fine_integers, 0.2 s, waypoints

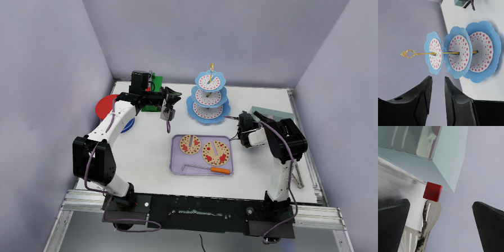R 413 -353 61, 66 -68 -32, 23 -22 95, 92. L 386 106 291, 26 -91 -31, -37 20 -91, 18. Camera -194 35 921, 56 3 -83, 6 -100 1
41330,-35318,6131,17864,7276,5113,9157,38588,10585,29133,7295,-24195,18366,1822

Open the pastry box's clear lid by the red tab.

42807,-36452,6289,17798,7347,5238,9245,38572,10594,29127,7304,-24191,18360,1814
